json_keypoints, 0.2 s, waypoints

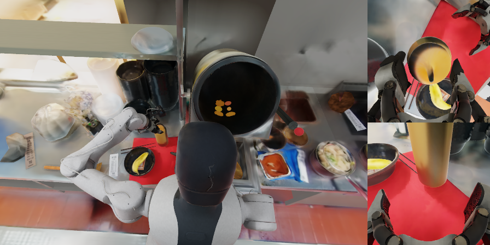R 422 125 222, 41 91 -8, 91 -41 0, 117. L 460 221 364, 32 -42 -85, -79 -61 0, 63. Camera -116 37 1331, 54 3 -84, 7 -100 1
{"right": {"points": [372.7, 15.8, 231.5, 359.6, 152.9, 222.2, 484.1, 96.8, 222.3]}, "left": {"points": [420.7, 270.8, 466.0, 427.0, 195.4, 364.1, 492.4, 246.0, 364.2]}}

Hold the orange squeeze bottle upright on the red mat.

{"right": {"points": [376.7, 27.6, 232.8, 362.7, 164.6, 224.1, 487.3, 109.6, 224.4]}, "left": {"points": [421.4, 271.4, 469.2, 434.9, 199.9, 367.9, 488.5, 241.8, 368.3]}}
